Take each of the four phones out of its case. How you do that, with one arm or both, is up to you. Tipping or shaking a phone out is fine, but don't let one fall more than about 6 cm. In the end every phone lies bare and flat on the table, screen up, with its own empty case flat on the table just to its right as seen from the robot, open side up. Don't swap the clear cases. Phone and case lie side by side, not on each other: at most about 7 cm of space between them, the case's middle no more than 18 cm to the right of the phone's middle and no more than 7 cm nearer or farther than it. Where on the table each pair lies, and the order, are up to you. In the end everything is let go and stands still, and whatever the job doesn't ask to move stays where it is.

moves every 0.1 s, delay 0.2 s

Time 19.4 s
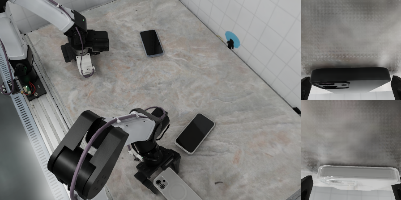C558 R513709301537582456573504568091 L429709435478584550407498464091

R500498512507498503500 L507500498497500497500
R500498512508498503500 L507500498498500497500
R500498512508498503500 L507500498498500497500
R500498512507498503500 L507500498498500497500
R500498512507498502500 L507500498498500497500
R500498512507498502500 L507500498498500497500
R500498512507498502500 L507500498498500497500
R500498512507498502500 L507499498498500497500
R500498512507498502500 L507499499498500497500
R501498511507498502500 L506499499498500497500
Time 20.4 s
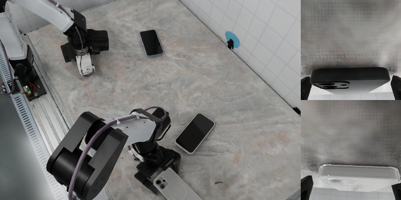C558 R513709302536583457573504568091 L429709435479584549407498464091

R502498510505499501500 L506499500
R503498508504499500500 L506499500
R504498507503500499500 L506499500
R505498506503500498500 L506499500
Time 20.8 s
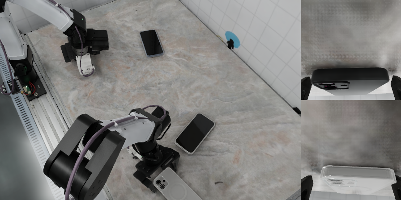C558 R512709303533585460572504569091 L429709435479585548407498464091

R505498506503500498500 L506499500
R505498506503500498500 L506499500
R505498506503500498500 L506499500
R505498506503500498500 L506499500
R505498506503500498500 L505499501
R505498505502500498500 L504499501
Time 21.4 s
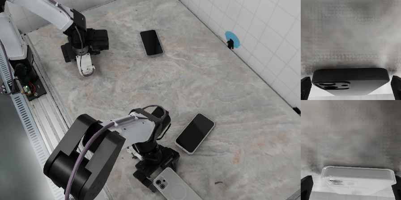C558 R512709303533586461572504570091 L429710434480586547407498464091

R504498504 L503500501
R504498503 L502499502
R504498503 L502499502
R504498503 L502499502
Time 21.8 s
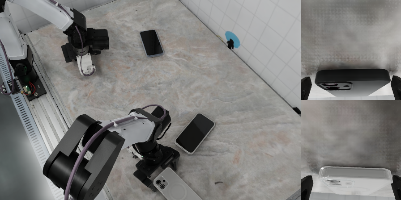C558 R512709304534586462572503570091 L430710434480586546407498464091

R504498503 L502499502
R504498503 L502499502
R504498503 L502499502
R503498503 L502499502
R503498503 L501499502
R502499502
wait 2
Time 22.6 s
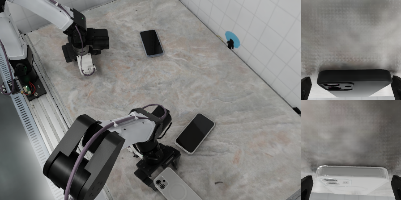C558 R512709304534586462572502570091 L430710434481587546407499464091

hold
R501499501501500500495 L500499501501499499495
R501499500502501500495 L500498501501499499495
R500499500502501500490 L500498501501499499490
R500499501501500500490 L500499501501499499490
R499507501502500502490 L499506500499499499490
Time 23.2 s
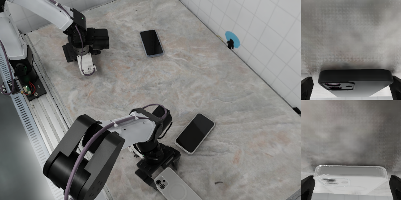C558 R513708304535586463572501569084 L430709434481587546407499464084

R498515501503500504490 L500514500497499498490
R499519501504500503490 L500518500497499498490
R498522501503500503490 L499521500498500499490
R498522500502500503495 L498521500498500499495
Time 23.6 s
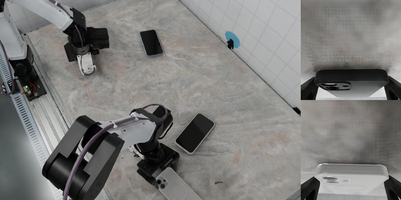C558 R513708304534587463572501569075 L430710434482587546407499464075

R498522500502500503495 L498520500499500499495
R499510500501500501506 L498509501501500500506
R499499499499500500505 L498497501502500501506
R498499499499500500508 L498498500502500501508
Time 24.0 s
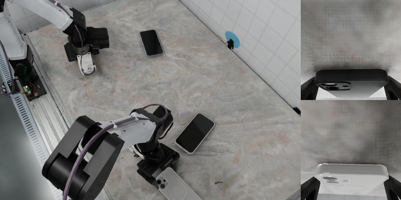C558 R513708304534587463572501569075 L430710434482587546407500464075

R498499499 L498498500
R498500499 L498498500
R498500499 L498498500
R498500499 L498498500
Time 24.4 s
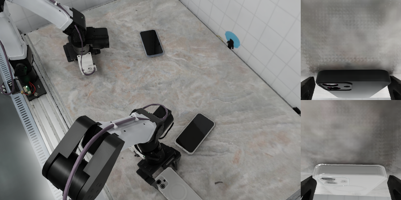C558 R513709304534587464572501569083 L431710434482587546407500464083

R498500499 L498498500
R498499499499500500495 L498498500502499501495
R498500499499500500495 L498498500502499501495
R498500499499500500490 L497499501501499501490
R498500499499500500490 L497499501501499501490
R499500499500500500490 L497499501501499501490
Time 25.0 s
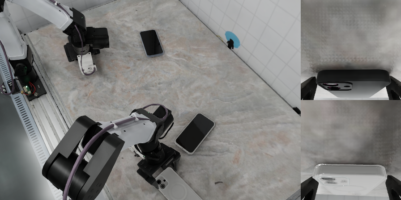C558 R513709304534587464572501569076 L431710434482587546407500464076

R499500499500500500490 L498499500501500501490
R499500499500500500495 L498499500501500501495
R499500499500500500495 L498499500501500501495
R503499505503500498495 L505498501502499497495
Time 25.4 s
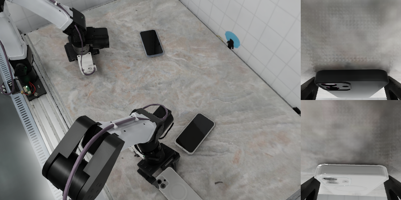C558 R513709304534587464572501569075 L431710434482587546407500464075

R507499512506500496505 L512498502502499494505
R501497504502500498500 L502496501502499499500
R496495495497500501500 L492494500501499504500
R501495503502500499500 L502494501502499499500
R507495511506500496500 L511495503502499494500
R501494503502500498500 L501493501502500499500
R496492494497500501500 L491492500501500504500
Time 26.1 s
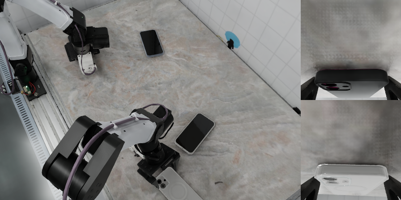C558 R513708305534587464572500569075 L431709435483587546407501463075

R495493492496500502500 L489493500501500505500
R498490496498500500500 L493491500501500503500
R500488500500500499500 L499490501501500501500
R499479499 L498479501
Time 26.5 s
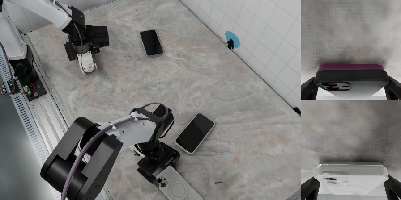C558 R513707305534587465572500569075 L431708435483587546407502463075

R498470496498500501500 L494471500501500503500
R496476493496500501500 L490476499501500505500
R494486491495500502500 L488486499500500506500
R492497489494500503500 L487496499500500507500
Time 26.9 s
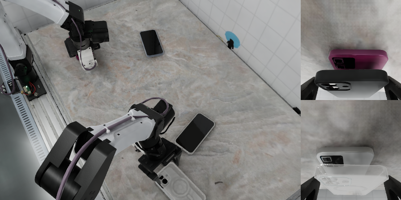C558 R515700307536588468572495569075 L434701435487587547407506463075

R494499490495500502500 L488499499500500506500
R496499492496500502500 L491499499501500505500
R496499493497500501500 L492499500501500504500
R496499494497500501500 L492499500501500504500
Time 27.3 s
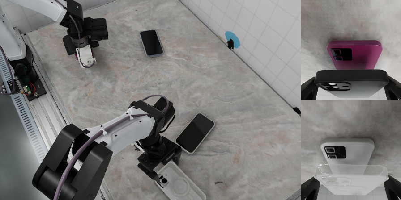C558 R514699306535587466572498569075 L432700435485587546407503463075

R496499494497500501500 L493499500501500504500
R496499494497500501500 L493499500501500504500
R496499494497500501500 L493499500501500504500
R496499494497500501500 L493499500501500504500
R496499494497500501500 L493499500501500504500
R496499494497500501500 L494499500501500503500
R497499494497500501500 L495499500
R498499496 L497500500
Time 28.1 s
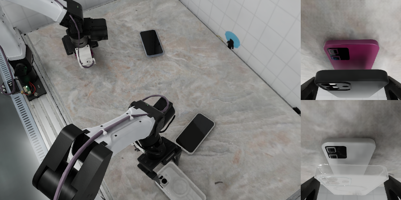C558 R513699305534587465572499569075 L431700435483587546407501463075

R499499497
R500499498
hold
hold
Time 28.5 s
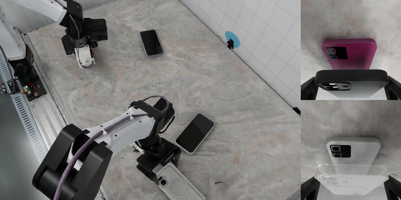C558 R513699304533587464572501569075 L431700435482587546407501463075

hold
hold
hold
hold
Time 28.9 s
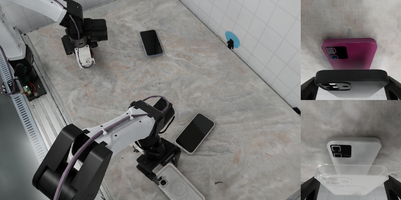C558 R513699304533587464572501569075 L431700435482587547407501463075

hold
R505496506508503499508 L504496493495496495508
R510492513516505500500 L510491486490493489500
R518486519523507499500 L521484483488491481500
R525482524528508498500 L532479483488489476500
R531480528530508497500 L539476483489489473500
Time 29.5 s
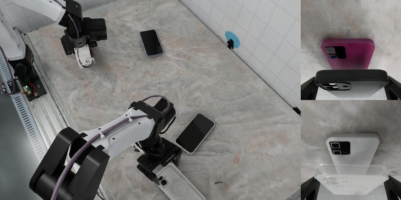C558 R514697304533589469575495565075 L431698433486589543409505459075

R535478530531507497500 L542476482489488473500
R539476532532506497500 L546475481488489472500
R543473534533505496500 L551473480488489470500
R544472534533504495500 L553472480489489469500
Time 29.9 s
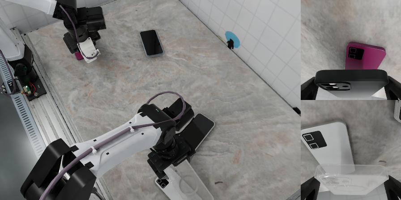C558 R523690307533594486583479552075 L440691429502593536417521449075

R546471535532503494500 L556471480489489469500
R538476532527501494500 L551474484491491472500
R539477532526501494500 L553473485491491472500
R542478531526502495500 L554471485492491471500
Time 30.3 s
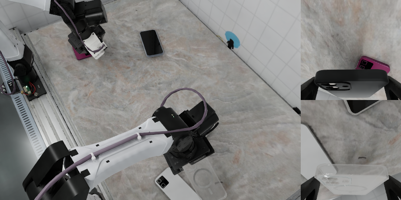C558 R534682311536593505586465537075 L449685424516594531427532439075

R542479528524502495500 L553471486492493472500
R546478529525503494500 L556469486492492471500
R548477530527503494500 L557467486492491470500
R546478529526503494500 L556468486493492471500
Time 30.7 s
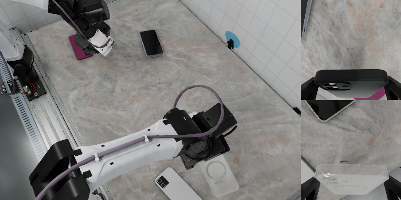C558 R543677314539590518586457528075 L457681421528591530438541433075

R550476528527504493500 L558468485493492470500
R551474529528504493500 L559468486492492470500
R549475527527504493500 L557469488493492471500
R552473527527504492500 L559468488493491471500
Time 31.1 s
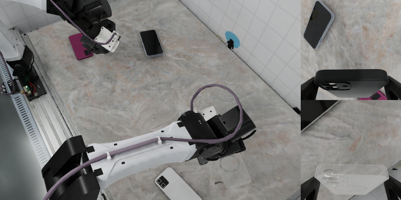C558 R553673318542585531587452514075 L466676417541586529451547427075

R553472527528504492500 L560468486492491470500
R551473526527503492500 L557468487493492472500
R553472525528504491500 L558466487493491470500
R554471525529504491500 L560464487492490469500
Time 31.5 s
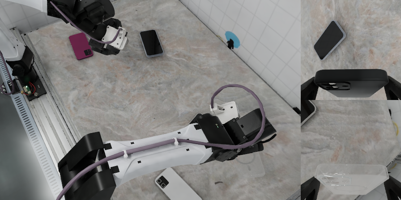C558 R565669321547578542586449498075 L475673413553580528465550421075

R551471524527503490500 L557465488492491470500
R553470523528503490500 L558464487492491469500
R555469523529504489500 L559462486491490467500
R550470521526503490500 L555463486492492469500
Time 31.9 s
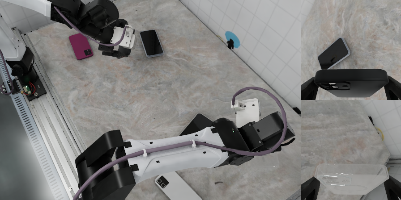C558 R576666324553568551584448482075 L484670409562573529480551416075

R551470520527503489500 L556462485491491468500
R553468520529504488500 L558460485490490466500
R546470517526502488500 L552462487491491469500
R548472516527504488500 L552462486490490467500
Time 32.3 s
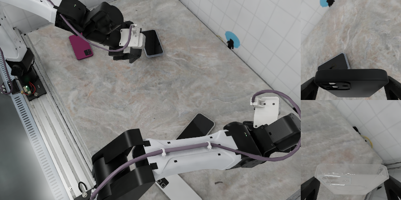C558 R588663327559556558580451466075 L494667405571563531495549413075

R550471515529505487500 L553460485489489465500
R555472514532507486500 L557461482487488461500
R555475512533508486500 L558463481486488460500
R552476509533508486500 L555466483485487459500
